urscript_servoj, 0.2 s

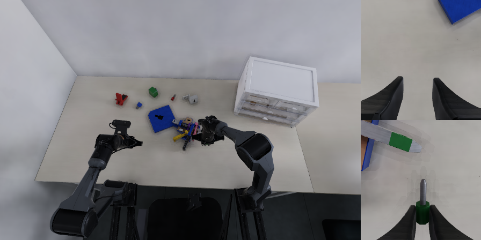R joints 29 110 -63 -1 51 37, 261 -108 40, -4 -6 -100, -1 -100 6, 12. L joints -8 59 -35 -2 49 4, 215 275 164, 38 -4 -92, -11 -99 0, 29. Camera -93 13 992, 46 2 -89, 3 -100 -1
servoj([0.5141, 1.9179, -1.1068, -0.0124, 0.8900, 0.6537]) # right
rq_move(224) # right
servoj([-0.1381, 1.0222, -0.6066, -0.0306, 0.8498, 0.0650]) # left
rq_move(179) # left

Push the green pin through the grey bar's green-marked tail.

servoj([0.5637, 1.9372, -1.1538, 0.0065, 0.8777, 0.8400]) # right
rq_move(254) # right
rq_move(180) # left
